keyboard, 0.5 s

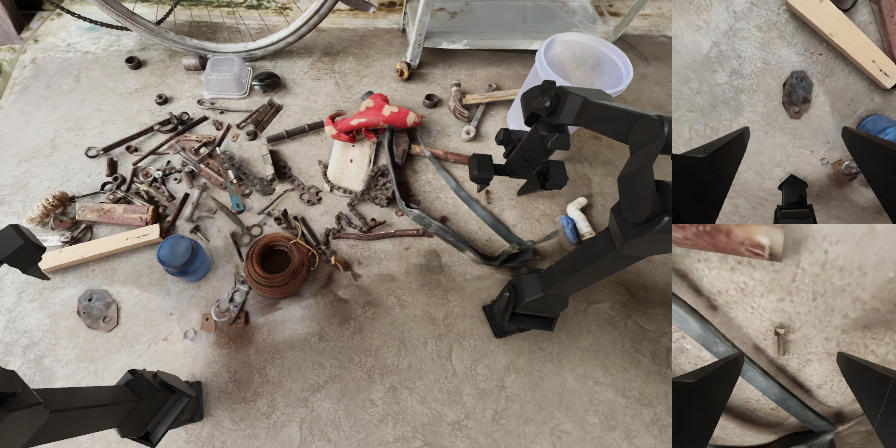R 373 612 369, 0 100 -3, 99 0 -10, 86. L -487 488 100, 2 100 -2, 61 0 79, 86. Camera 653, 0 91 42, 100 0 0

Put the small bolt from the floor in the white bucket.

R> a3 f1 w1 i1 q1 x45
